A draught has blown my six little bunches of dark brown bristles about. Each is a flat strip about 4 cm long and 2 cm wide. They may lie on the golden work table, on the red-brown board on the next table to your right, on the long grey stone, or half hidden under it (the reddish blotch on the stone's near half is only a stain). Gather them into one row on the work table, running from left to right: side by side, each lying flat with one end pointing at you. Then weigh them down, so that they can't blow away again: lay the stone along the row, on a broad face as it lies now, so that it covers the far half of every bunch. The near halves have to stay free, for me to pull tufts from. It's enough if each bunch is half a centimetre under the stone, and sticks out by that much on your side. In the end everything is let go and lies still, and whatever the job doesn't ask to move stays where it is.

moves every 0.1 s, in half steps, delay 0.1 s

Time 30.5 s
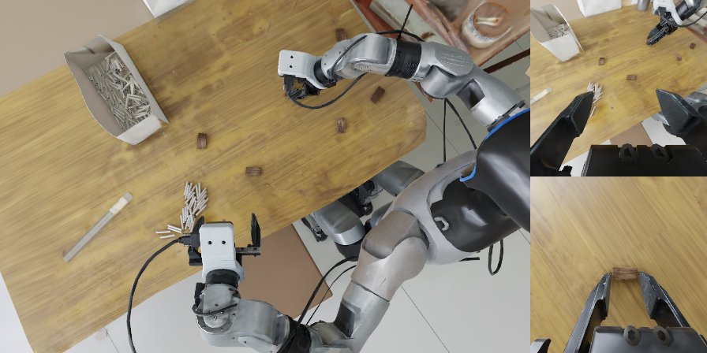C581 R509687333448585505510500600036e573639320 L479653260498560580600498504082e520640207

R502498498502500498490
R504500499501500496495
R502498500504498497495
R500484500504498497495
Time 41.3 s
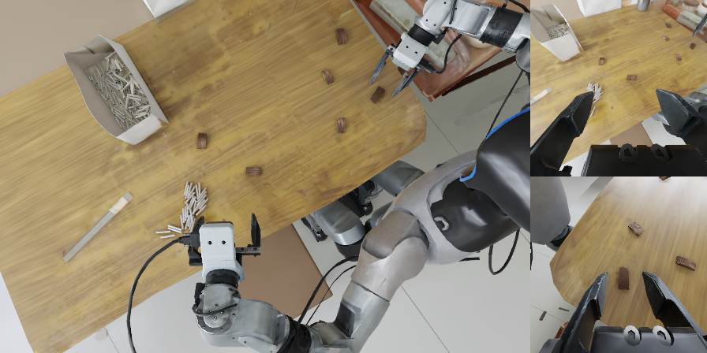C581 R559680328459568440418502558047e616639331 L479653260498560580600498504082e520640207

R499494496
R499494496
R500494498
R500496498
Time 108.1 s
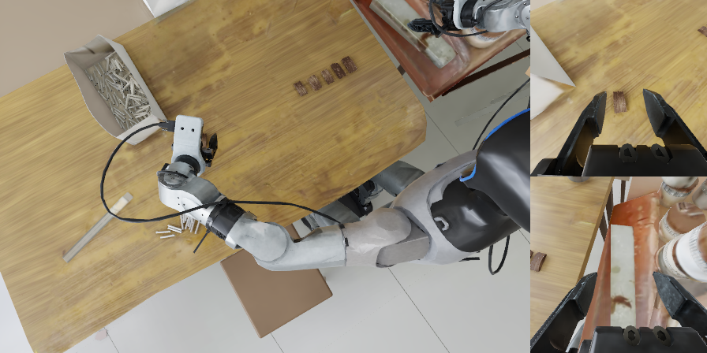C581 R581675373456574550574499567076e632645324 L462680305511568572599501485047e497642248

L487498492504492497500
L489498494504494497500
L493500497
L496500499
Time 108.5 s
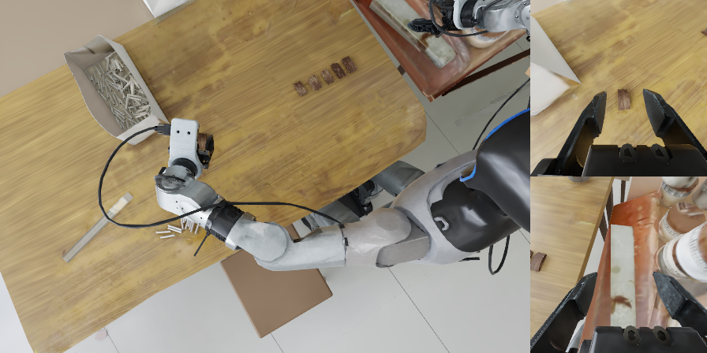C581 R581675373456574550574499567076e632645324 L460680304508567574599500488047e497643248

hold
hold
hold
hold
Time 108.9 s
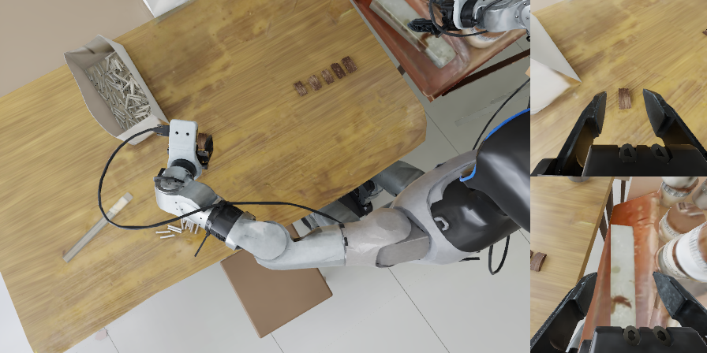C581 R581675373456574550574499567076e632645324 L460680303508567574599500489047e498643248

L500508500502492500495
L500518500502486500495
L504530499502484500495
L504530501502486500500
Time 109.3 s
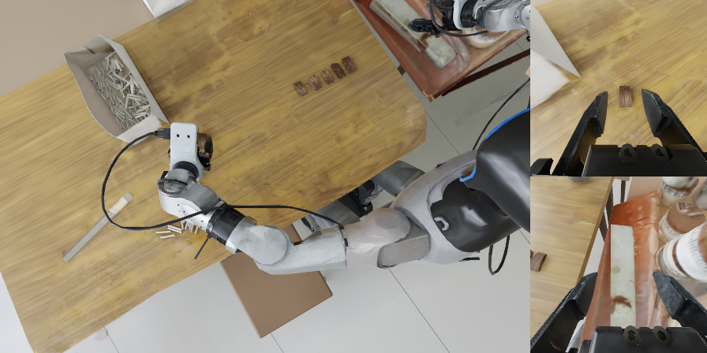C581 R581675373456574550574499567076e632645324 L459683303505567574600500494042e498643246

L504532497502492500500
L503530495
L499518496
L501514496
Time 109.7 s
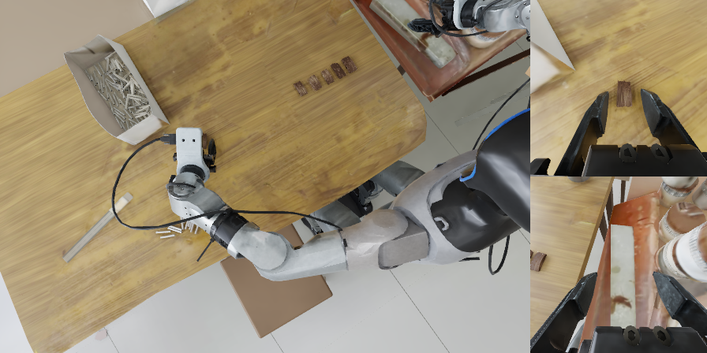C581 R581675373456574550574499567076e632645324 L460687303501565576600501498040e498645244

L503514495496500499495
L503514493496498499495
L501514494496498499490
L501514492496498499490
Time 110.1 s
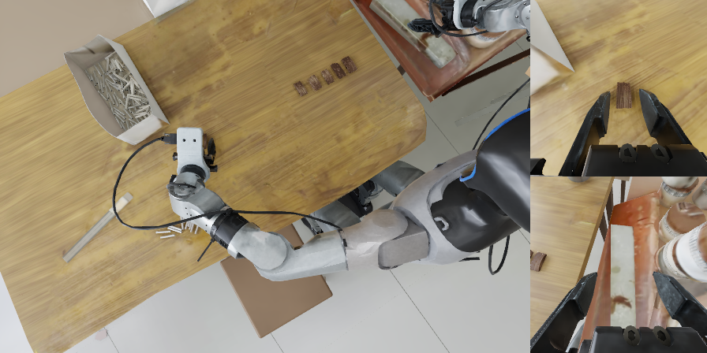C581 R581675373456574550574499567076e632645324 L460687303501564577600501498035e498645244

L498514490496498499490
L498514490496498499490
L498514490494498499490
L498514490494498499490
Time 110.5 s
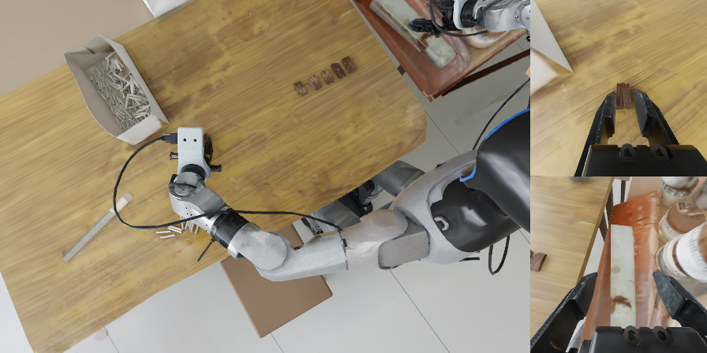C581 R581675373456574550574499567076e632645324 L461687304502564577600501497020e498645244

L498514490494498499491
L498512490495498497495
L501512492495498497495
L497496496494498499495
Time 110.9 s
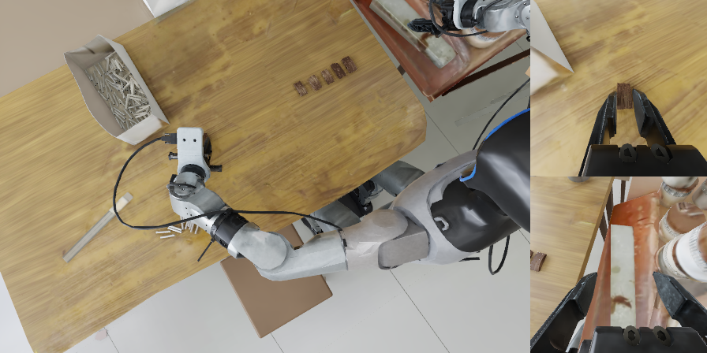C581 R581675373456574550574499567076e632645324 L460687304502564577600500497018e498645244

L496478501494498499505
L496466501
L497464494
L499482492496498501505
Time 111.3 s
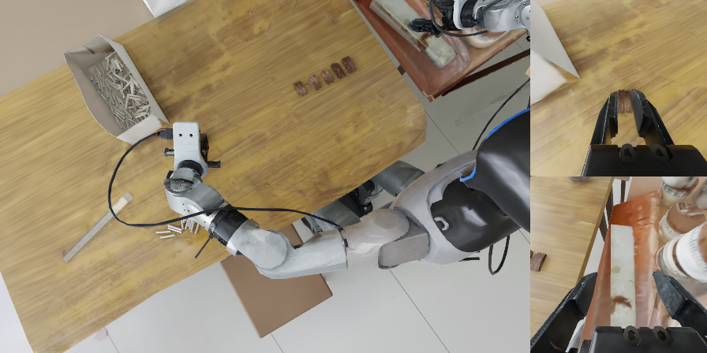C581 R581675373456574550574499567076e632645324 L460682305501565576600500499015e498643245

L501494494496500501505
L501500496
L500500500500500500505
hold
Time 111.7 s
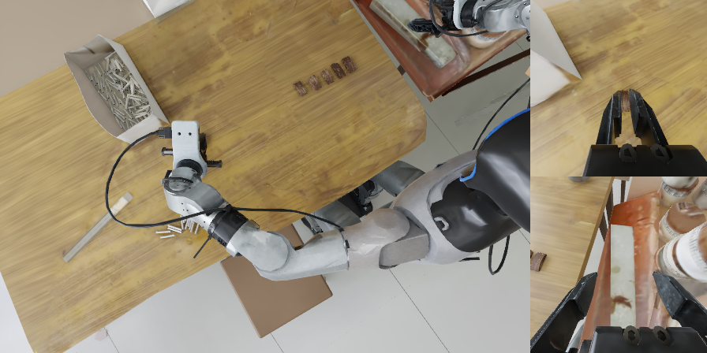C581 R581675373456574550574499567076e632645324 L460681304501565576600499499009e498642244

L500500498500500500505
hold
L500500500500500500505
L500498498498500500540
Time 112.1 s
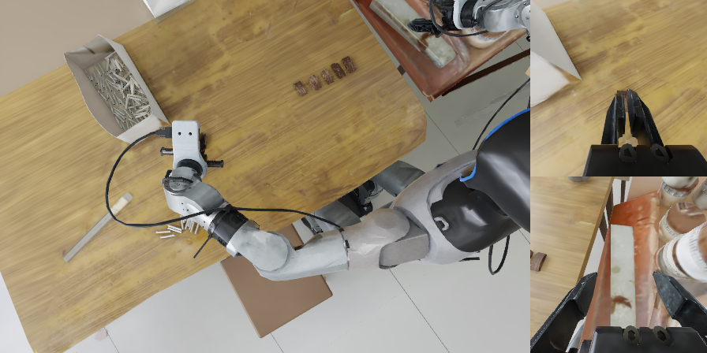C581 R581675373456574550574499567076e632645324 L460681304502565576600499499003e498642244

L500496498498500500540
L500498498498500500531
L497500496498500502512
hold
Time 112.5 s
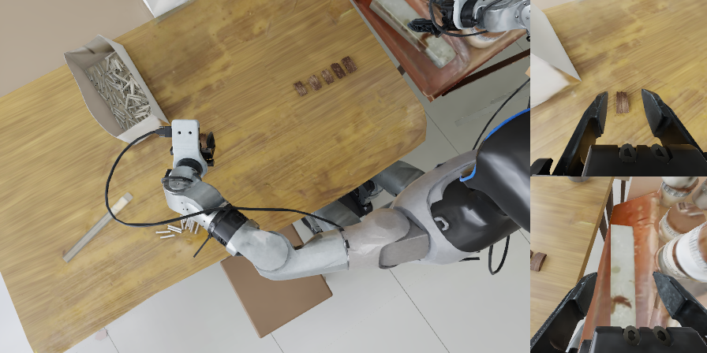C581 R581675373456574550574499567076e632645324 L460680305502565576600499498044e498642244

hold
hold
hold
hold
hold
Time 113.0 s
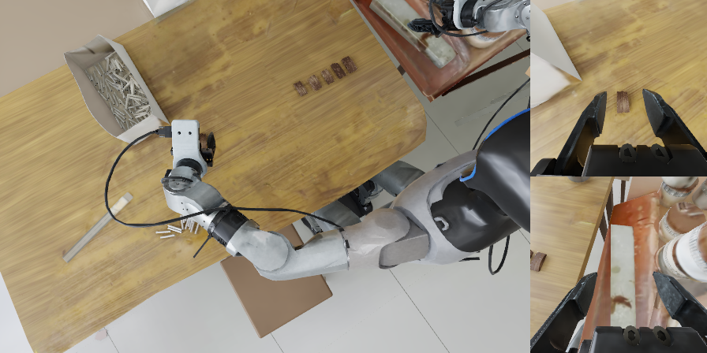C581 R581675373456574550574499567076e632645324 L460680305502565576600499498046e498642244

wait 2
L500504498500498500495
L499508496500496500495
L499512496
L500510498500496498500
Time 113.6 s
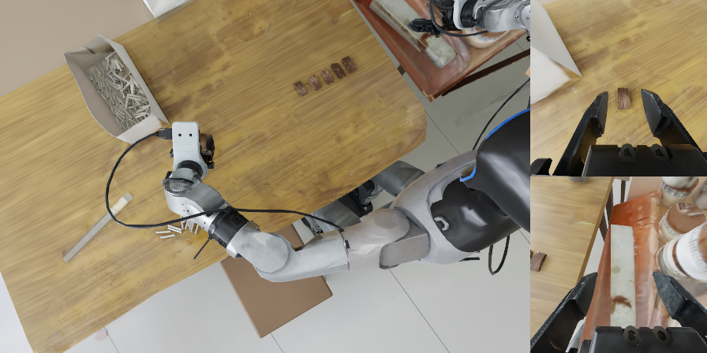C581 R581675373456574550574499567076e632645324 L460682303500566575600500499042e498642244

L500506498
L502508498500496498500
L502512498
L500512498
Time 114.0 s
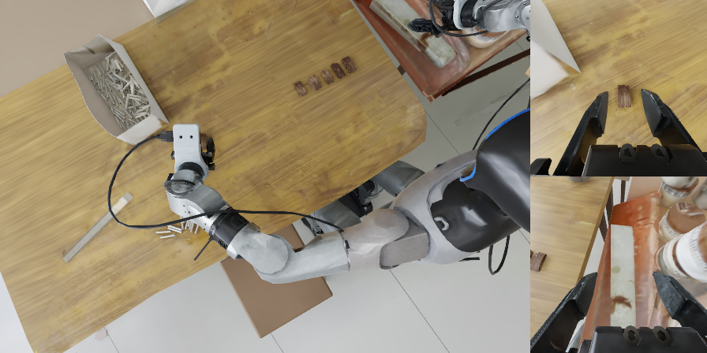C581 R581675373456574550574499567076e632645324 L460684303499567574600500501042e498642243

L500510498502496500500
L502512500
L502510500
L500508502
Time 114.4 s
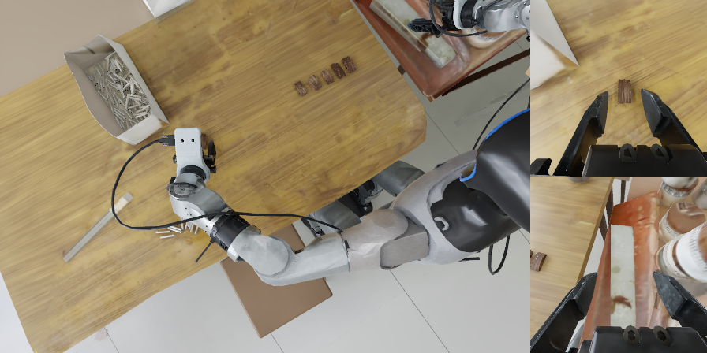C581 R581675373456574550574499567076e632645324 L460686301498567574600500503042e498643242

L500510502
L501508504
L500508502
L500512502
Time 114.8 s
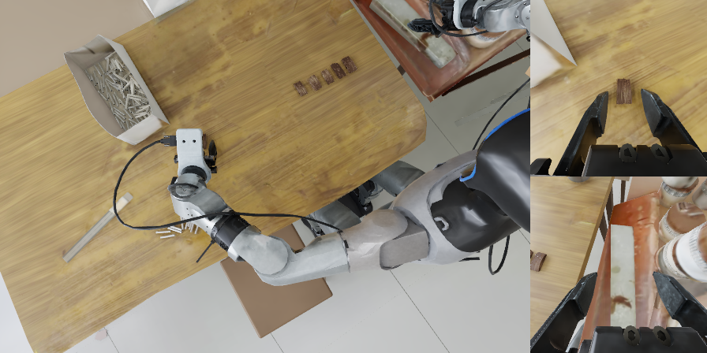C581 R581675373456574550574499567076e632645324 L460687302498567574600500502041e498644242

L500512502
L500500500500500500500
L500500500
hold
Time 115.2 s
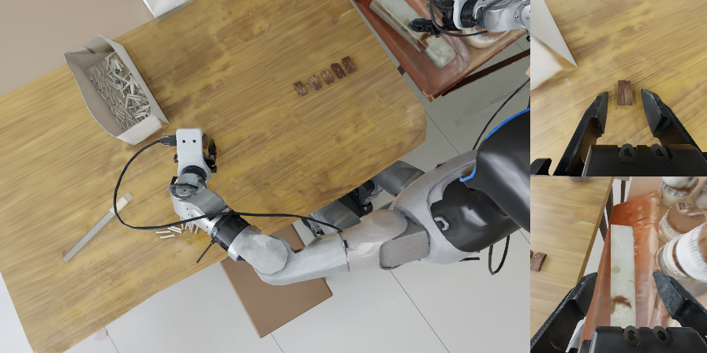C581 R581675373456574550574499567076e632645324 L460687302498566575600501502041e498644242

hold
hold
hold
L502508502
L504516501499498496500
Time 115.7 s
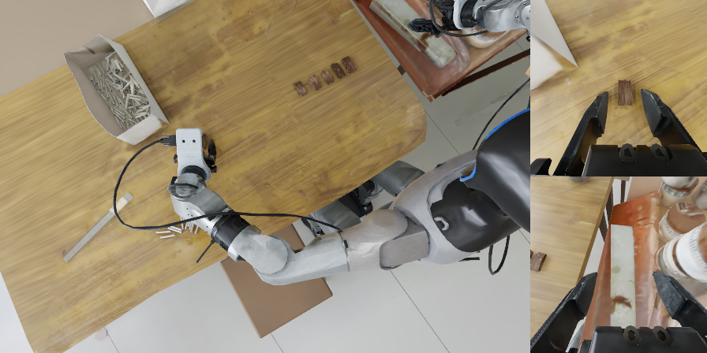C581 R581675373456574550574499567076e632645324 L460687302498566575600501502041e498644242

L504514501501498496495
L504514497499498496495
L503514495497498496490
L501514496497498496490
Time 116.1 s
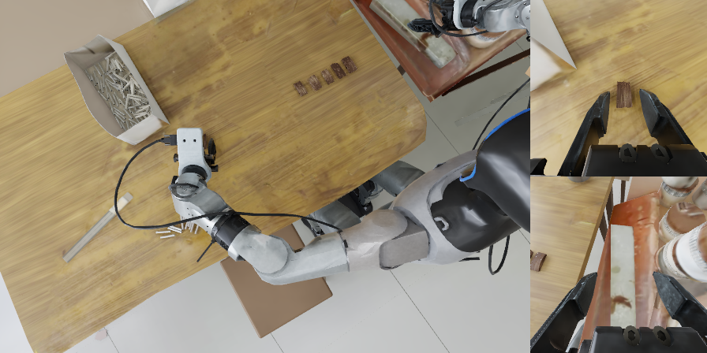C581 R581675373456574550574499567076e632645324 L460687303498565576600501502036e498644242

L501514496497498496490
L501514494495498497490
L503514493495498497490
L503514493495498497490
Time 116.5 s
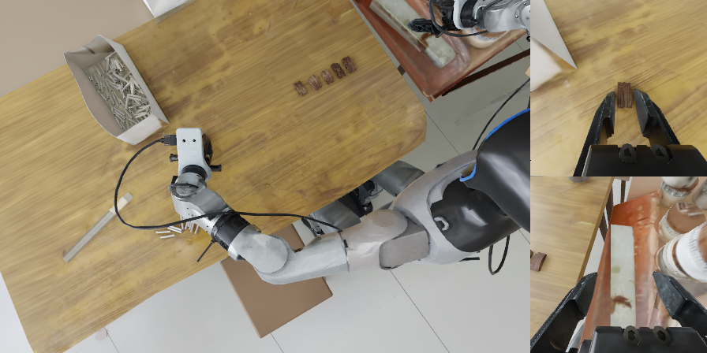C581 R581675373456574550574499567076e632645324 L460687303498565576600501502021e498644242

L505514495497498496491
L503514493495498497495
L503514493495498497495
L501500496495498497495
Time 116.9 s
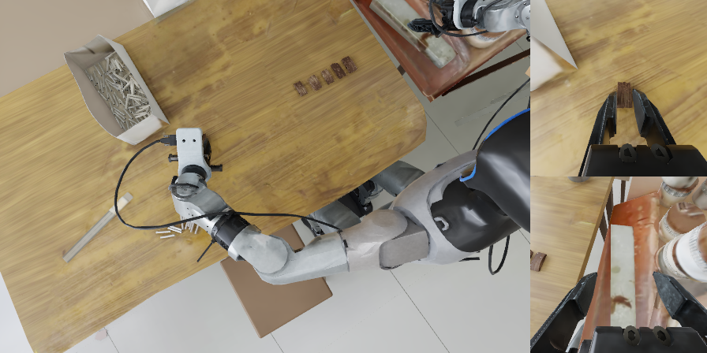C581 R581675373456574550574499567076e632645324 L460687303497565576600501503018e498644242

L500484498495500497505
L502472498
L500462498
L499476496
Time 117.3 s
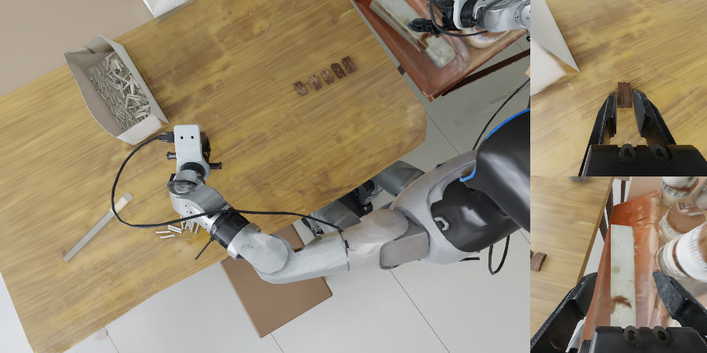C581 R581675373456574550574499567076e632645324 L459684303498566575600499503018e498643243

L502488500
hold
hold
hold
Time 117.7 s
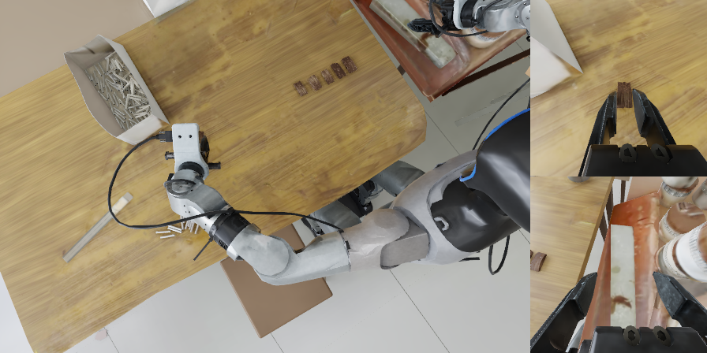C581 R581675373456574550574499567076e632645324 L460682303498567575600499504018e498641242

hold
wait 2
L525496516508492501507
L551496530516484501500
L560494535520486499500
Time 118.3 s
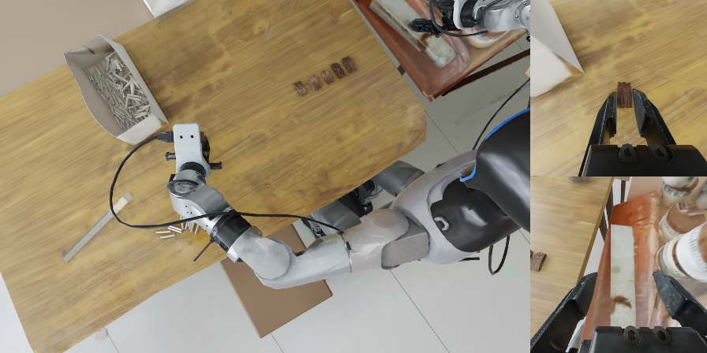C581 R581675373456574550574499567076e632645324 L461682303494566575600501507018e499640240

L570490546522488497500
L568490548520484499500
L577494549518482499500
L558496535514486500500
